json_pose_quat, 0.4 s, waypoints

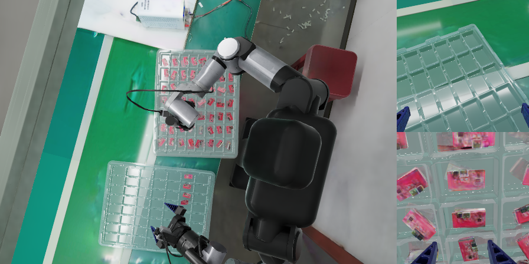R 328 -106 71, -3 -1 -100, 17 -99 0, 47. L 343 314 229, 79 -23 -56, -26 -96 1, 103. Camera 262 7 1360, 1 -4 -100, -97 -25 0
{"right": {"position": [0.328, -0.106, 0.071], "rotation": [0.002, 0.996, 0.084, -0.015], "gripper": 0.047}, "left": {"position": [0.343, 0.314, 0.229], "rotation": [0.068, 0.877, -0.115, 0.462], "gripper": 0.103}}

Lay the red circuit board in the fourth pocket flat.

{"right": {"position": [0.276, -0.074, 0.070], "rotation": [-0.029, 0.973, 0.114, 0.196]}}
